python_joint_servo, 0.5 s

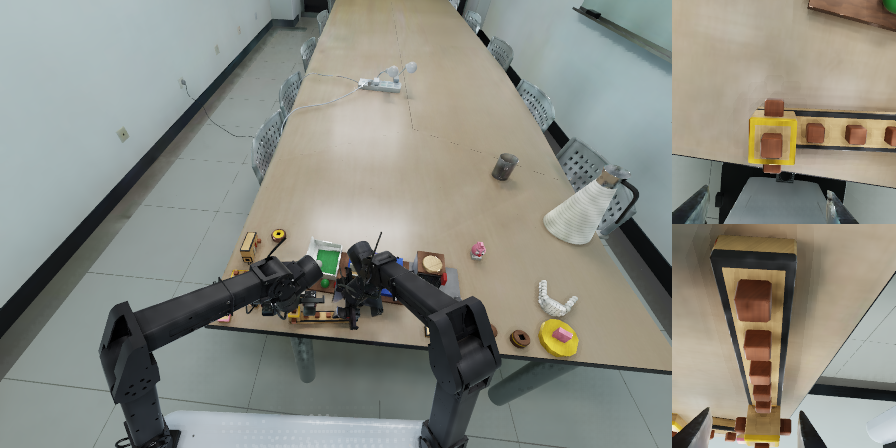R joints 25 105 75 -47 -27 115, 310 -73 63, -3 49 -87, -100 -5 0, 42. L joints -48 107 91 -63 -13 -49, 289 40 98, 25 1 -97, 4 -100 0, 57. Camera -64 -69 820, 67 0 -74, 2 -100 2
right.servo_j([0.430, 1.828, 1.302, -0.812, -0.466, 2.001])
right.gripper.move(0.042)
left.servo_j([-0.832, 1.872, 1.582, -1.094, -0.219, -0.849])
left.gripper.move(0.057)

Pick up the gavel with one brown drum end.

right.servo_j([0.467, 1.873, 1.271, -0.716, -0.456, 2.042])
left.servo_j([-0.818, 1.894, 1.520, -1.004, -0.215, -0.833])
left.gripper.move(0.058)
